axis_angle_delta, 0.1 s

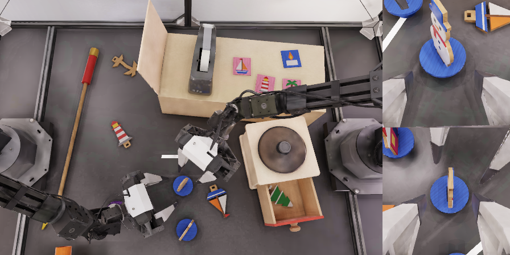R -51 -7 95, -54 45 -72, 64 77 1, 44. L -93 50 37, 36 -76 -55, -91 -42 -2, 59. Camera -161 4 795, 30 -1 -95, 0 -100 1

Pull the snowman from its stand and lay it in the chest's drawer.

right position: -0.3 0.1 0.1; rotation: 0.26 0.80 0.55 0.5; gripper: 4.4
left position: 0.0 -0.1 0.5; rotation: -0.90 0.35 0.26 0.6; gripper: 6.1
